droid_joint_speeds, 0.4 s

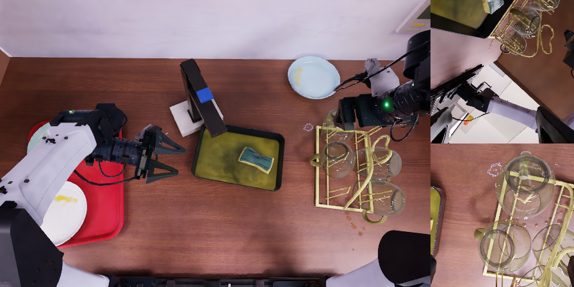R joints -15 111 116 -84 -3 -18, 398 -331 227, 21 0 -98, 8 -100 1, 95. L joints 0 107 75 -72 68 -20, 306 96 177, -8 -93 -36, 53 -34 78, 65. Camera 149 -1 707, 36 1 -93, 2 -100 0

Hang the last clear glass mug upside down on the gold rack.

[0.00, 0.00, 0.01, -0.01, 0.00, 0.00, 0.00, 0.00, 0.00, 0.00, 0.00, 0.00, 0.00, 0.31]
